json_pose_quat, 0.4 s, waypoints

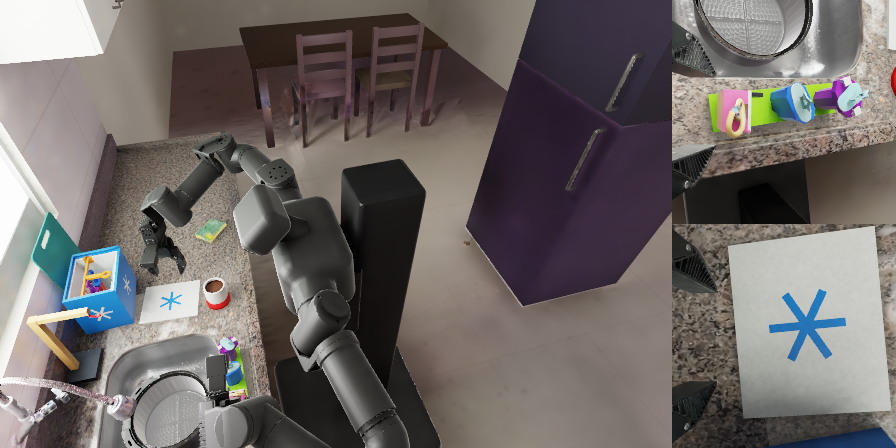R 433 -360 46, 3 1 -100, 98 -17 2, 80. L 237 210 127, -4 -50 -87, -100 8 0, 63. Camera 96 690 1164, -19 -70 -69, -96 26 0
{"right": {"position": [0.433, -0.360, 0.046], "rotation": [0.003, 0.766, 0.643, 0.014], "gripper": 0.080}, "left": {"position": [0.237, 0.210, 0.127], "rotation": [0.189, 0.654, -0.711, 0.175], "gripper": 0.063}}

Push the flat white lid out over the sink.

{"right": {"position": [0.426, -0.361, 0.020], "rotation": [0.005, 0.737, 0.675, -0.004]}, "left": {"rotation": [0.194, 0.650, -0.713, 0.176]}}
